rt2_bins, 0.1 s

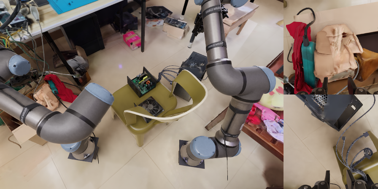R 636 -333 656, -6 29 -96, -98 -19 0, 30. L 280 623 529, 11 8 -99, -62 79 -1, 36. Camera -187 -35 1225, 52 2 -85, 5 -100 1

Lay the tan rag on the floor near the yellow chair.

0 128 128 128 128 128 128 167 128 128 128 128 128 128 150
